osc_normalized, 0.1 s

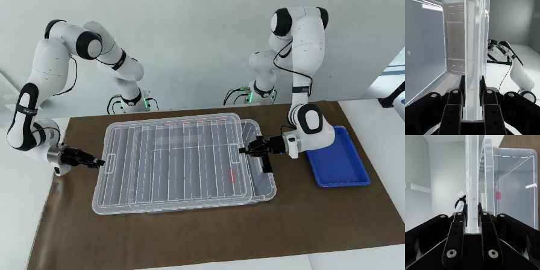R 549 -438 197, 33 95 1, -4 2 -100, 18. L 566 133 238, 1 -98 -22, 3 -22 98, 19. Camera 978 -64 1036, -53 5 -84, 9 100 0

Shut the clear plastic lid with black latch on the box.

[-0.001, 0.083, 0.002, 0.000, 0.000, 0.000, 0.99, 0.001, 0.083, 0.001, 0.000, -0.003, -0.002, 1.00]
